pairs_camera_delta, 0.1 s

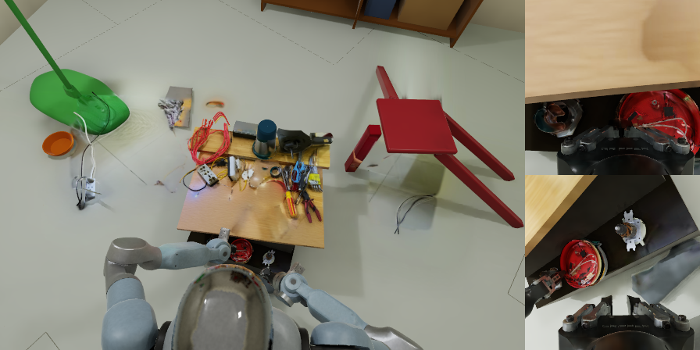R -3 420 1332, -39 13 91, 63 76 16, 20. L -155 340 1486, 6 17 98, 97 21 -9, 2. Camera 1514, 2 -49 -87

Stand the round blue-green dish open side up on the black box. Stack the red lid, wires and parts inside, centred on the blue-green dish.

R: position x=+0 y=+0 z=+0 rotation rx=+0.0 ry=+0.0 rz=+0.0 grip=+1 | L: position x=+0 y=+1 z=+2 rotation rx=+0.0 ry=-0.1 rz=+0.1 grip=-2
